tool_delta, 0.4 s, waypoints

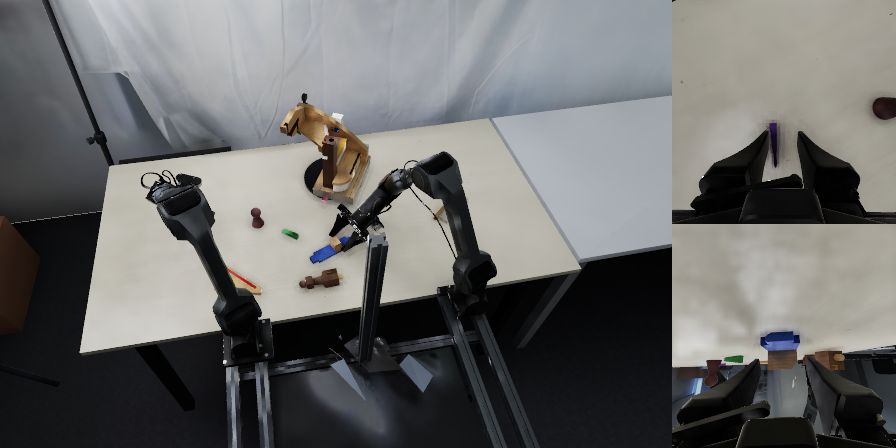R 13 1115 836, -67 61 -43, 53 -1 -85, 59. L -422 1103 929, 15 90 42, 95 -1 -31, 34. Camera 1146, 0 78 63, 100 0 0

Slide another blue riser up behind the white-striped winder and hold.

R498499504500500499501 L499497501500490497501
